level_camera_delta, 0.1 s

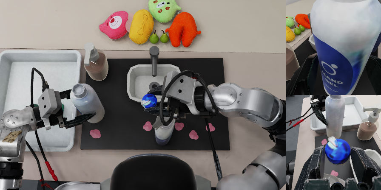R -10 630 207, -86 49 12, 14 1 99, 33. L -162 708 230, 90 25 36, 38 -2 -93, 54. Camera 849, -4 94 33, 100 4 0

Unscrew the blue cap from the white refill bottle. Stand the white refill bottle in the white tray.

R565511503501525501483 L451475544500468499483
